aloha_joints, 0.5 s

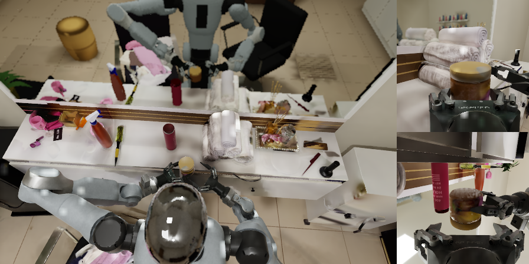R joints -91 57 16 118 -150 -18 38, 342 -17 116, 48 85 22, -87 50 -1, 102. L joints 157 21 -66 -130 -58 -30 -19, 367 18 88, 57 -80 -16, -81 -59 6, 75. Camera -103 -40 1176, 53 1 -85, 6 -100 2
[2.734, 0.370, -1.144, -2.268, -1.008, -0.522, -0.333, 0.74, -1.596, 0.993, 0.287, 2.055, -2.624, -0.306, 0.660, 1.00]

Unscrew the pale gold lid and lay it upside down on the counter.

[2.704, 0.387, -1.108, -2.267, -1.013, -0.538, -0.345, 0.34, -1.464, 1.041, 0.161, 2.039, -2.683, -0.235, 0.566, 1.00]
